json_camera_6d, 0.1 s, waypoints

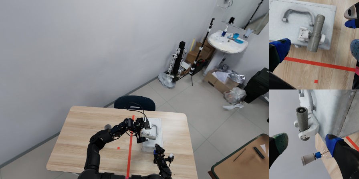R 151 419 984, -18 -46 87, -5 89 46, 59. L 79 304 956, 59 47 65, 7 78 -62, 94. Camera 1242, 1 -63 -78
{"right": {"position": [0.151, 0.419, 0.984], "rotation": [0.982, -0.037, 0.184, -0.053, 0.887, 0.458], "gripper": 0.059}, "left": {"position": [0.079, 0.304, 0.956], "rotation": [0.801, -0.418, -0.429, 0.073, 0.779, -0.623], "gripper": 0.094}}

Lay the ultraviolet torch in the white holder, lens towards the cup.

{"done": true}
